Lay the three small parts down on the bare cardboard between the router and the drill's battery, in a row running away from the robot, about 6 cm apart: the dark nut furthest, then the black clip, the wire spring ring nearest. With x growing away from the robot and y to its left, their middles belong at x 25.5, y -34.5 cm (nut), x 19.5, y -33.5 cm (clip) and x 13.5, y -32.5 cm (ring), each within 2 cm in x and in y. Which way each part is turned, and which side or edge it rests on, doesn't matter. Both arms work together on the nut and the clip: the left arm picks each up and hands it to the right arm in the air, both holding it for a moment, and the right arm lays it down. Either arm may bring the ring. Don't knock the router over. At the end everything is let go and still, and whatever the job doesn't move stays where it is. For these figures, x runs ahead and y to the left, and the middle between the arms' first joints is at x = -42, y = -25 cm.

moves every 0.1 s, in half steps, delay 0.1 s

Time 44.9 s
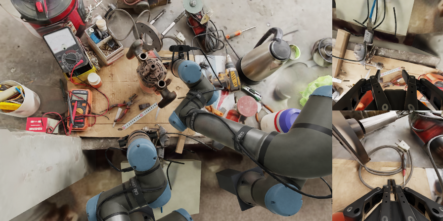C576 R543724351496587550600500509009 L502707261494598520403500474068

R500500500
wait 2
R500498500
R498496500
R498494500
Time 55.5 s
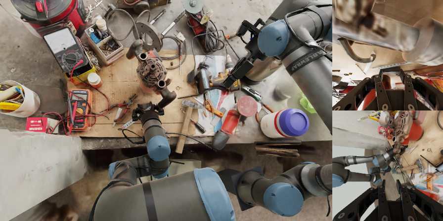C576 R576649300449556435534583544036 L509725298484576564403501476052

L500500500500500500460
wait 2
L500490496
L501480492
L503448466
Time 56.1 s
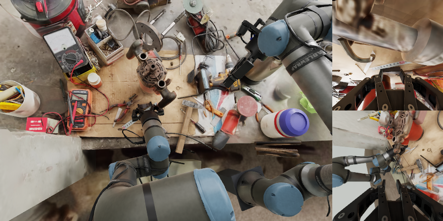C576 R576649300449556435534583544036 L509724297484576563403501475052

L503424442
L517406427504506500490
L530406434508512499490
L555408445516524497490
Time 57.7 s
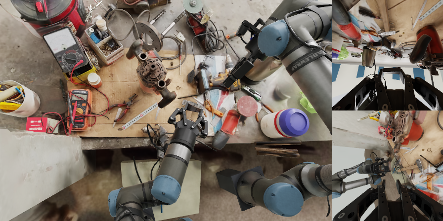C576 R576649300449556435534583544036 L555667287540541582409505541052

L594426553524536496490
L578438543520530496490
L565450534516524497490
L535474517508512497490
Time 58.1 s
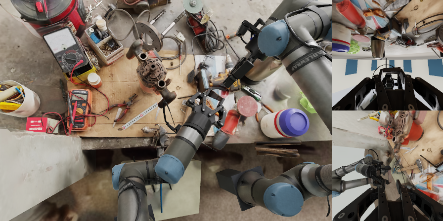C576 R576649300449556435534583544036 L570655296557528577419501559052

L515488507504506498490
hold
hold
hold
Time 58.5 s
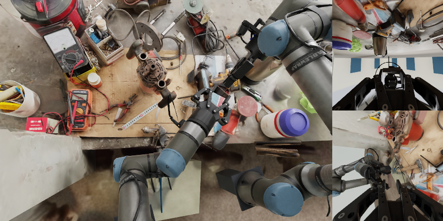C576 R576649300449556435534583544036 L573652297560526576422500562052

hold
R499504494
R497506490
R495508486500502498500
R493504487
R493504487
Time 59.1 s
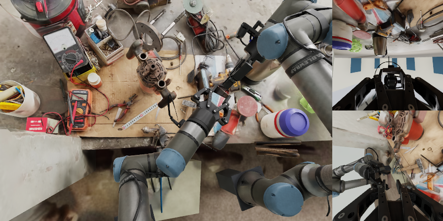C576 R576651299449556435535583544036 L573652297560525576422500562052

R493504489
R495504490
R495504490
R497504490
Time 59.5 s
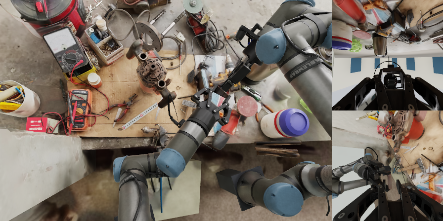C576 R575652297448556435535583544036 L573652297560525576422500563052

R495502491
R497502494
R497500494
R497502494
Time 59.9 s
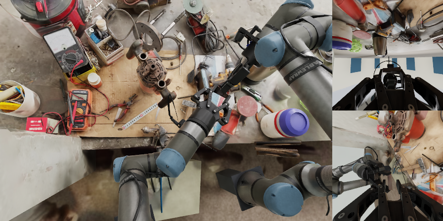C576 R574652296448556435535583544036 L573652297560525576422500563052

R496502496
R494502495
R496502496
R495502493
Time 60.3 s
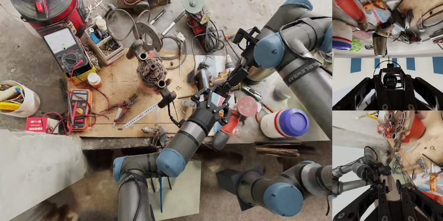C576 R574653296448556435535583544036 L573652297560525576422500563052

R497502494
R497500494
R497500494
R496502496
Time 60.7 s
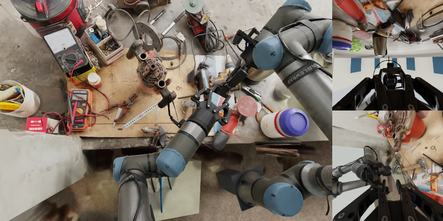C576 R573653295448556435535583544036 L573652297560525576422500563052

R494502495
R496500496500500500464
R498500496500500500464
R500498498500500500465
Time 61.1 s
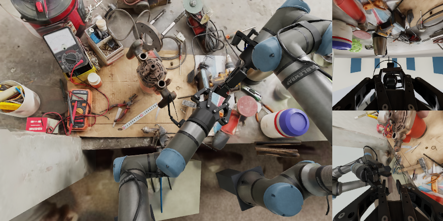C576 R573654294448556435535583544028 L573652297560525576422500563052

R500500498500500500480
R498498498500500500482
R498498498500500500482
R498498498500500500482
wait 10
L500500498500500500520
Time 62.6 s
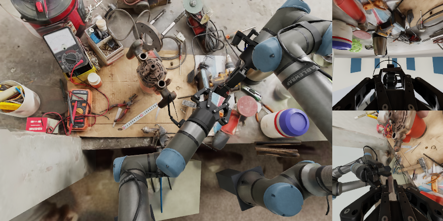C576 R573654294448556436536583544018 L573652297560525575422500563052

L500500498500500500520
L500500498500500500520
L500500500500500500513
hold
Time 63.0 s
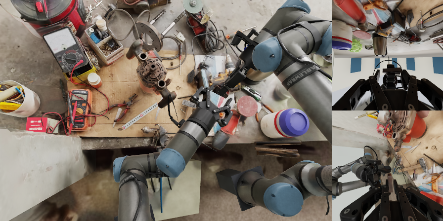C576 R573654294448556436535583544018 L573652297560526575422500563072

hold
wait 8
L493490491
L486482481
L467464467494500503500
